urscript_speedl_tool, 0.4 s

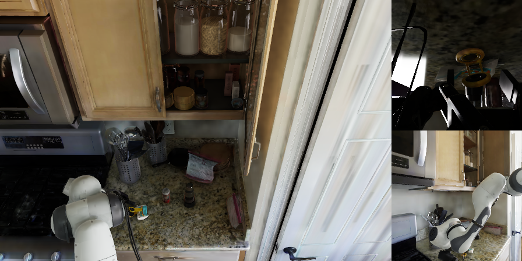R -323 1258 883, 79 61 5, -6 0 100, 60. Camera 1290, 0 64 77, 100 0 0

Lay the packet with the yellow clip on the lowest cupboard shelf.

speedl(in_tool([0.000, 0.002, -0.001, -0.01, -0.01, 0.01]), a=5)
rq_move(209)
